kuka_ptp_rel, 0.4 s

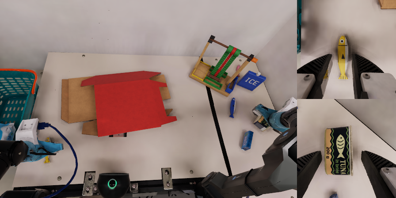R joints -54 98 -57 7 26 -9, 254 -602 42, 31 -35 -88, -75 -66 0, 81. L joints -3 58 -20 3 42 -12, 163 291 18, 24 3 -97, 13 -99 0, 37. Camera 2 -1 711, 47 -12 -88, -5 -99 10

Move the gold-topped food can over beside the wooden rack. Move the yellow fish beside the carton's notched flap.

R: PTP_REL {A1 -0.19, A2 0.21, A3 -0.41, A4 0.26, A5 0.40, A6 -0.07}
R: GRIP(25.2)
L: PTP_REL {A1 0.01, A2 0.04, A3 0.00, A4 0.08, A5 0.00, A6 0.02}
L: GRIP(0.0)
